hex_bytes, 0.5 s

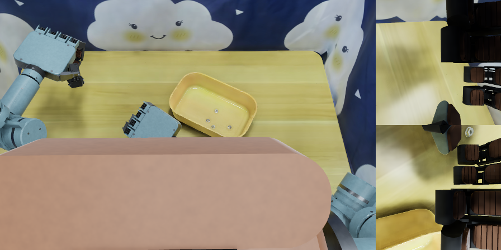R -106 807 365, 14 95 29, 51 18 -84, 7, tips -70 -82 98, -69 -100 105, -44 -103 98, -14 -82 62, 5 -92 52. L -292 679 497, -15 99 2, -10 -4 99, 21, tips -72 82 101, -70 109 105, -48 122 106, -12 82 60, 8 91 52. Camera 846, 1 90 44, 100 -1 0

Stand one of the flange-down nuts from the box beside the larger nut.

7E480E85F800800800F63800800800800800800800800800800800800800800800800800800800800800DA9800800800800800800800800800800800800800800800
